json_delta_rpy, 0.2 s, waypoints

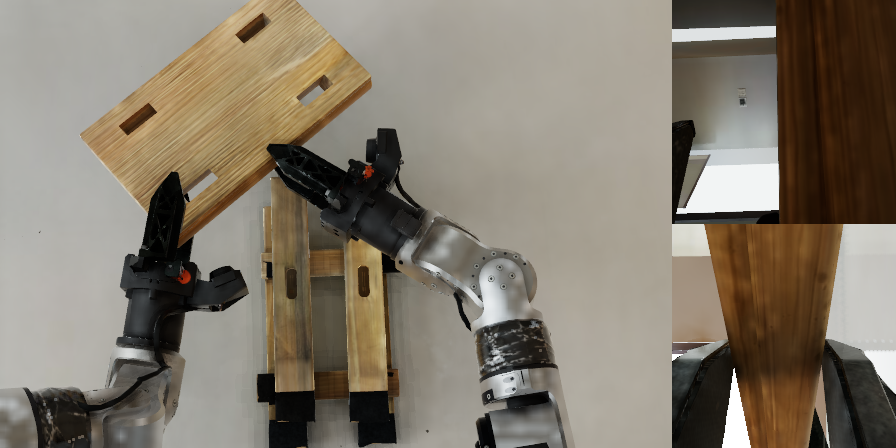R 394 39 123, 57 82 -3, -2 -2 -100, 26. L 361 127 136, 98 -17 1, 1 1 -100, 54. Camera 91 0 948, 28 -1 -96, -4 -100 0

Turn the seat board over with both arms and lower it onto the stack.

{"right": {"position": {"x": 1.7, "y": -0.8, "z": 4.0}, "rotation": {"roll": 0.8, "pitch": -0.4, "yaw": -0.4}, "grip": 0.00}, "left": {"position": {"x": -6.1, "y": 34.2, "z": -4.6}, "rotation": {"roll": 0.4, "pitch": 1.3, "yaw": 0.9}, "grip": 0.71}}
